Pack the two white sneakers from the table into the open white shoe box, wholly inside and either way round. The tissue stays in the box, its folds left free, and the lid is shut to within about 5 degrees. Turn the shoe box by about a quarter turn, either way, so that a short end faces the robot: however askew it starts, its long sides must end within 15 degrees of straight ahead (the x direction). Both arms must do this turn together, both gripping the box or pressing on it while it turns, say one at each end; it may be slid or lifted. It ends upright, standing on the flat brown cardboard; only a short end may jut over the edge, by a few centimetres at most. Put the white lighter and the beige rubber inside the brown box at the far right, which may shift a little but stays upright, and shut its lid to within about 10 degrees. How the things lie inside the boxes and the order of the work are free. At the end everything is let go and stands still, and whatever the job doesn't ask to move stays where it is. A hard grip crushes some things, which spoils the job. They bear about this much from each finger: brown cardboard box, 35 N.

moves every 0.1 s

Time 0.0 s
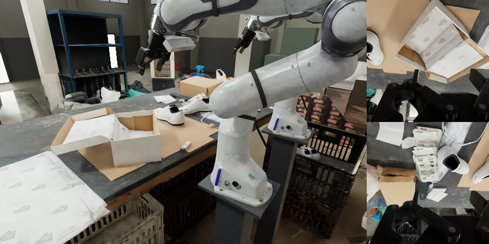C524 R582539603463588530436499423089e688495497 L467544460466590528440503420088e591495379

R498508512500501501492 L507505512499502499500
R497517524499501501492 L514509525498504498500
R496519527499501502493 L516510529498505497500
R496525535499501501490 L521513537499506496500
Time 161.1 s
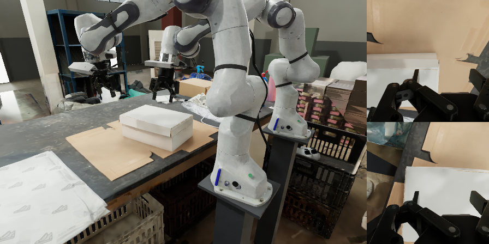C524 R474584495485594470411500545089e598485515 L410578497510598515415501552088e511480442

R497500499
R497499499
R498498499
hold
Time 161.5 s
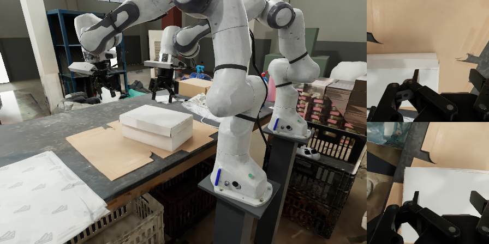C524 R473584495485594470411500545089e597485515 L410578497510598515415501552088e511480442

hold
hold
hold
hold
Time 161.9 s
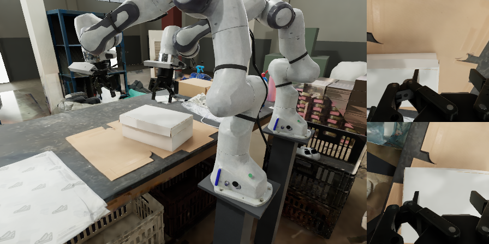C524 R473584495485594470411500545089e597485515 L410578497510598515415501552088e511480442

hold
hold
hold
hold
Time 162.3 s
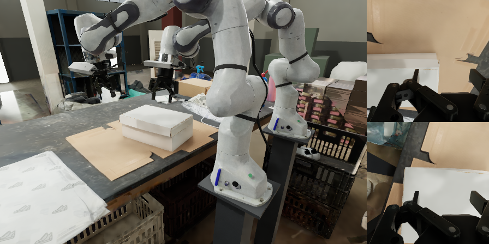C524 R473584495485594470411500545089e597485515 L410578497510598515415501552088e511480442

hold
hold
hold
hold
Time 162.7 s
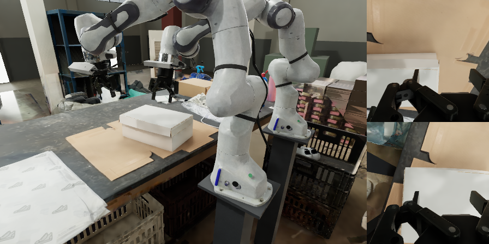C524 R473584495485594470411500545089e597485515 L410578497510598515415501552088e511480442

done
